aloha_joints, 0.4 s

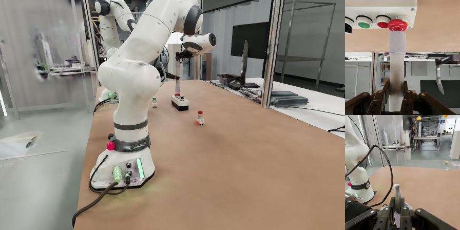R joints 27 40 33 -82 67 139 -104, 405 227 339, -27 91 -32, 96 28 -1, 14. L joints -7 -8 -52 -159 110 124 24, 401 240 201, 95 2 -30, -2 100 0, 27. Camera -50 -1213 454, 26 91 -33, 96 -28 -1
[-0.129, -0.137, -0.900, -2.774, 1.918, 2.158, 0.415, 0.31, 0.475, 0.691, 0.575, -1.427, 1.176, 2.433, -1.821, 0.16]

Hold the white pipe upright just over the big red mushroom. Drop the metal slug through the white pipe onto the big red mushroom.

[-0.128, -0.137, -0.901, -2.775, 1.918, 2.157, 0.415, 0.01, 0.475, 0.721, 0.582, -1.400, 1.183, 2.429, -1.852, 0.48]
